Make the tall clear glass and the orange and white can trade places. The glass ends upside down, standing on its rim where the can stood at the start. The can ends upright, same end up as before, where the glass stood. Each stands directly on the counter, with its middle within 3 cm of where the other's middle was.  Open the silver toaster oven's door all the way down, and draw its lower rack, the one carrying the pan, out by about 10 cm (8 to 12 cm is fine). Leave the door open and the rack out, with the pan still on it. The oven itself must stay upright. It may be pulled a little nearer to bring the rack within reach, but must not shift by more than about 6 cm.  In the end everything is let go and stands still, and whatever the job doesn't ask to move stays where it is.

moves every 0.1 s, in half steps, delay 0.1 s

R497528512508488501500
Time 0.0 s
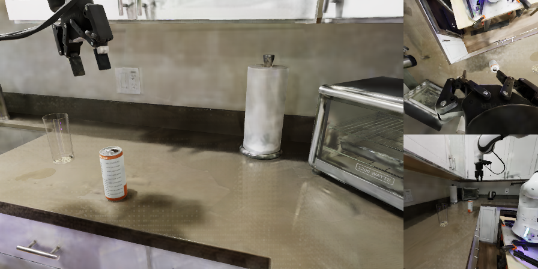C521 R448524380518597487424523561088e362460292

R494556524516476503500
R492556525518476503500
R488566525522470504500
R484570527526464504500
R484554523524470502500
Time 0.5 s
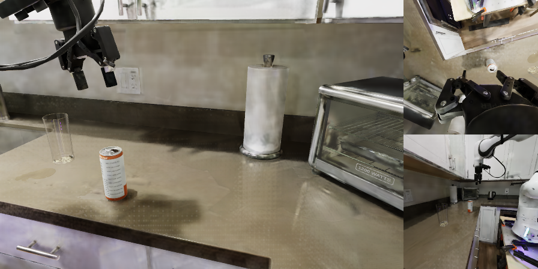C521 R448533384518598495417518553088e363461291

R482562523526468502500
R480566529528464504500
R482552523524470504500
R482560525526468504500
R482566531528464504500
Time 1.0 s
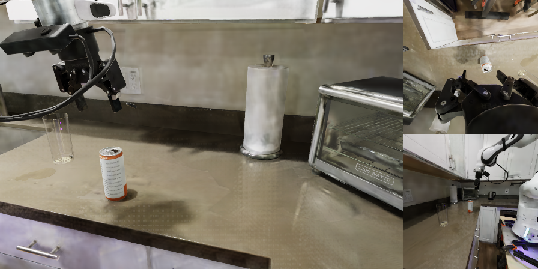C521 R446546389515598512408509537088e365462286

R484552527524470502500
R484556525524470502500
R484552527524470502500
R486552529524470502500
R490538523518478501500
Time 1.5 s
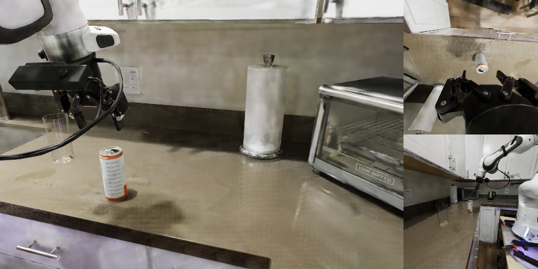C521 R444557394509596526402504522088e369462284

R493532520514482501500
R498528522514484501500
R498526522514484501500
R499526520512486501500
R501524516510486499500
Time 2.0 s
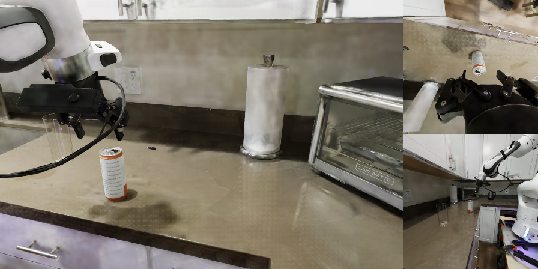C521 R442563396504594535401500511088e374462283

R501520516510488499500
R501520516510488499500
R501518516510490499500
R503516514508492499500
R505510512506494498500
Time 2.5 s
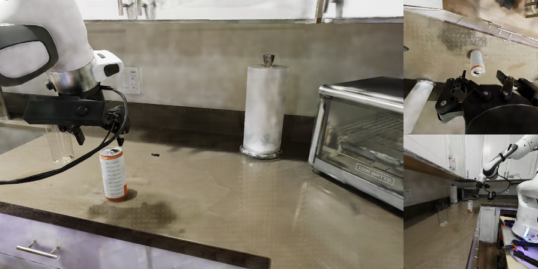C521 R441566398502592538400499506088e377462284

R505506510506496498500
R505502508
R505502508
R505502508
R505500508
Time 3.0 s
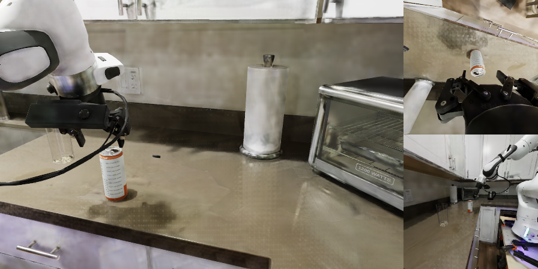C521 R441567398501592539400500504088e378462284

R504502506
R502502504
hold
hold
hold
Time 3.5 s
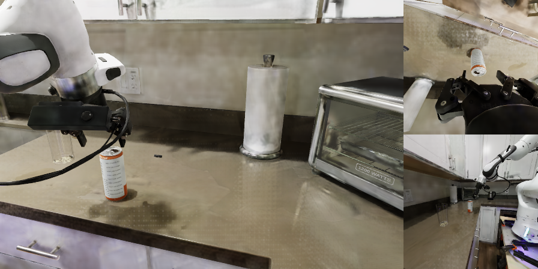C521 R442568399502591541400500503088e379461285

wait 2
R501524512
R502546526
R502548524
R504556526
R506552524
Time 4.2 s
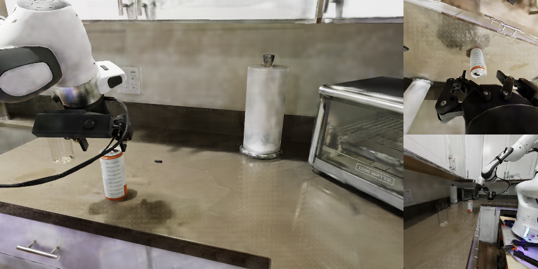C521 R441572402501591542400500503088e382461289

R508548524
R507534518
R509526515
R509520515
R509516517
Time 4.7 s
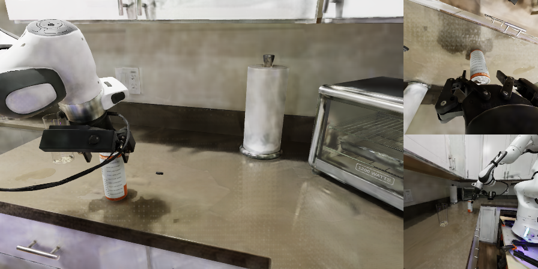C521 R441581404502591541400500504088e386460298

R507516518
R507516518
R507516516
R507516516
R507510514
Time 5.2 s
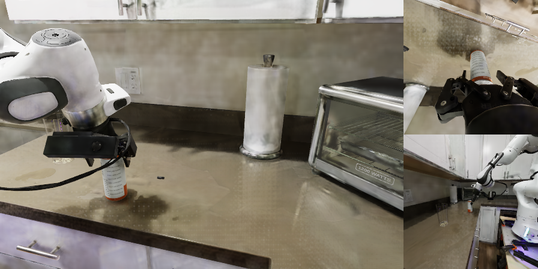C521 R441584406502591541400500504088e388459302

R507504512
R507498510
R505496510
R505496508
R500498504
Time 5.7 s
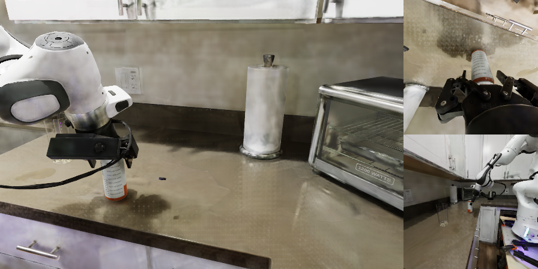C521 R442585407502591541400501504088e388459305

hold
hold
hold
hold
R498500500498500502460
R498500500498500502460
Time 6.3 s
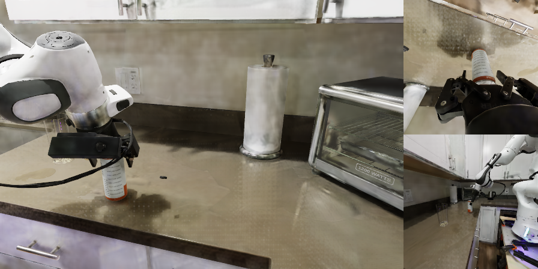C521 R443585408502591541400501504087e388459306

R498500500498500502460
R498500500498500502460
R498500498498500502460
R500500498500500500460
R500500498500500500460
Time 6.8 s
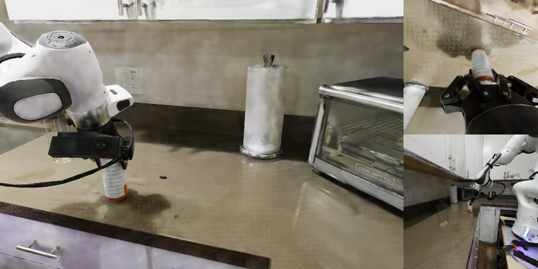C521 R442585408501591541400500503058e388459306

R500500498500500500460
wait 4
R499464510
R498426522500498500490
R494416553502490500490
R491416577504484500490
